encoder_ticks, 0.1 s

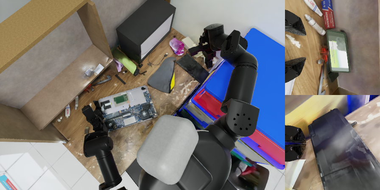R joints -91 -64 148 -51 -35 -1 69, 238 -650 20, -44 2 -90, 81 -42 -41, 0. L joints -6 12 -17 -109 24 49 20, 557 128 64, 83 -11 -55, -13 -99 0, 51. Camera 152 40 1092, 22 -19 -96, -66 -75 0
1015,1323,3737,1470,1648,2037,2836,0,1982,2182,1859,808,2323,2602,2280,51

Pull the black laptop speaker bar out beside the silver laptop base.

1023,1327,3734,1476,1645,2034,2834,0,1946,2194,1819,845,2371,2577,2332,44
